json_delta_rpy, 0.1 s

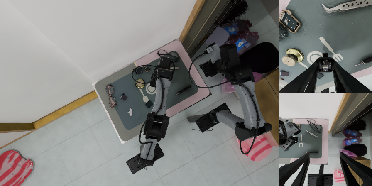R 275 -273 250, 47 1 -88, 0 -100 -1, 75. L 328 -47 49, 3 2 -100, -64 -77 -3, 37. Camera 193 158 1288, 11 -7 -99, -50 -86 0

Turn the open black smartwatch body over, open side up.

{"left": {"position": {"x": 0.0, "y": -0.6, "z": -0.9}, "rotation": {"roll": 0.0, "pitch": 0.1, "yaw": -0.1}, "grip": 0.35}}
